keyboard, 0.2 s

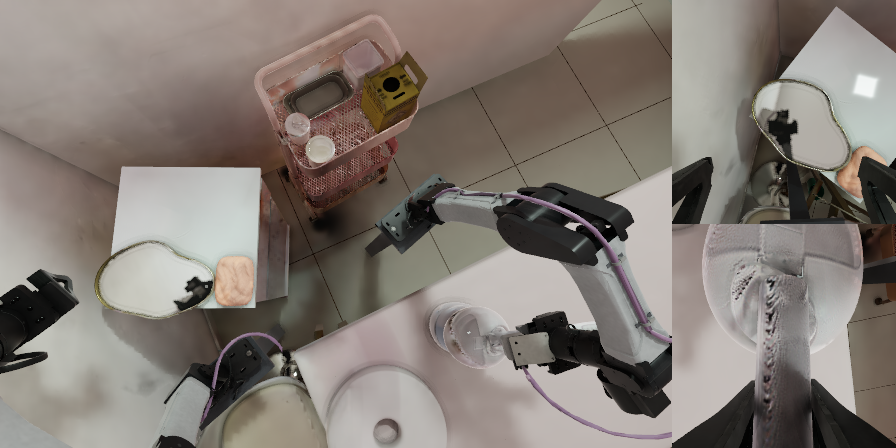R 422 726 -101, -16 99 0, -22 -4 97, 29. L -442 547 -22, -27 89 36, 78 -1 62, 89. Camera 969, 3 98 18, 100 -3 0

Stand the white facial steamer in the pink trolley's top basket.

R> a8 r4 s1 e1 j1 x29
